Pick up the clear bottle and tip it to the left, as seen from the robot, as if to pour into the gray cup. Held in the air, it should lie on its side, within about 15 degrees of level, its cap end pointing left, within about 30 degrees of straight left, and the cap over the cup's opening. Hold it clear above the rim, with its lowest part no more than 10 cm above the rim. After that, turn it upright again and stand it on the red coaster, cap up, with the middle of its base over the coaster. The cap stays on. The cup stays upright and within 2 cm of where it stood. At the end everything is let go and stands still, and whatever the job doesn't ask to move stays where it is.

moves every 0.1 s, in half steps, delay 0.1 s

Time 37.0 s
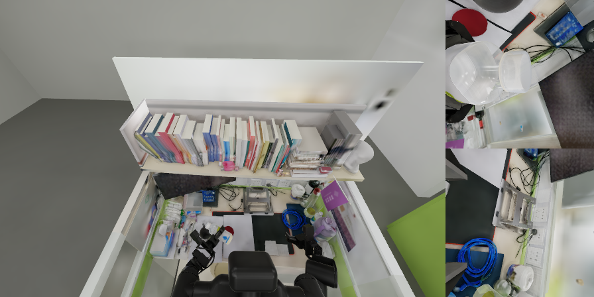C545 R606776350480558579597502523107e597767233 L498786353551531580543410507068e443762228

L486502504489494481490e483496503
L488500503489492477490e480494505
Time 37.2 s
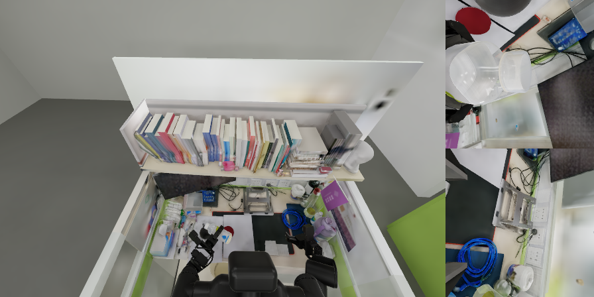C545 R606776350480558579597502523107e597767233 L497786353552530580538408510068e443762228

L489502502484492472490
L495504499489496481490
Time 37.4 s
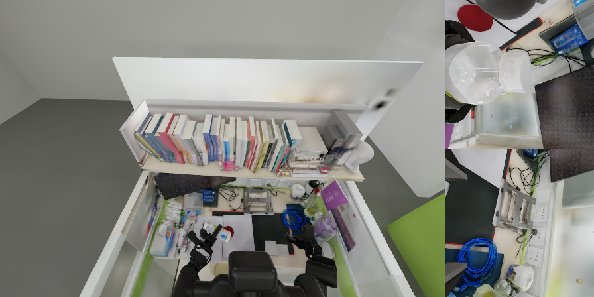C545 R606776350480558579597502523107e597767233 L495786354553529580526405517068e441761229

L491504501492494486490
L494502501490494483490
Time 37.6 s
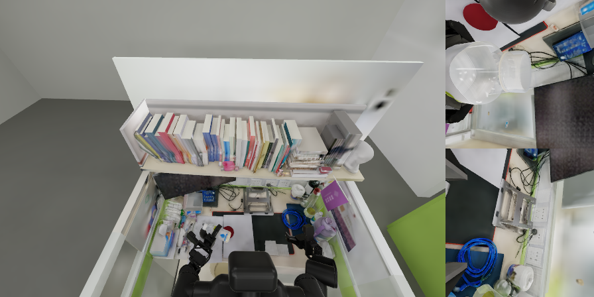C545 R606776350480558579597502523107e597767233 L495786354553528580520404520068e441762228

L496504500493496488490e489496502
L496502500e485496502
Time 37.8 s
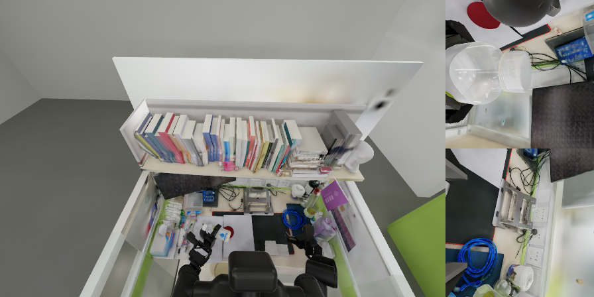C545 R606776350480558579597502523107e597767233 L494786354553528580514404524068e441762228

hold
hold
